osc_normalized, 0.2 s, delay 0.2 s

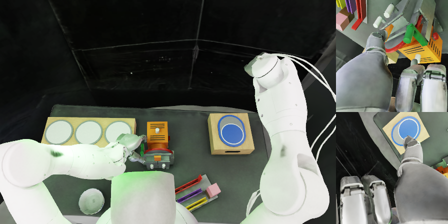R 585 -385 490, 10 -53 -84, -98 -17 -1, 95, tips -62 -42 198, -64 -157 197, -26 -78 97, -6 -80 91, 13 -87 80. L 393 61 216, 2 -26 -97, 100 7 0, 74, tips -55 57 198, -56 144 198, -25 78 97, -4 81 92, 15 85 82. Camera 48 -43 1220, 48 0 -88, 4 -100 2

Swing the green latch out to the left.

[0.000, 0.000, 0.000, 0.000, 0.000, 0.000, -1.00, 0.000, 0.000, 0.000, 0.000, 0.000, 0.000, 0.000, 0.000, 0.000, 0.000, 0.000, 0.000, 0.000, 0.000, 0.000, 0.000, 0.002, -0.019, 0.002, 0.003, -0.008, 0.32, 0.030, 0.060, -0.012, 0.030, -0.080, -0.012, 0.000, 0.000, 0.000, 0.000, 0.000, 0.000, 0.000, 0.000, 0.000]
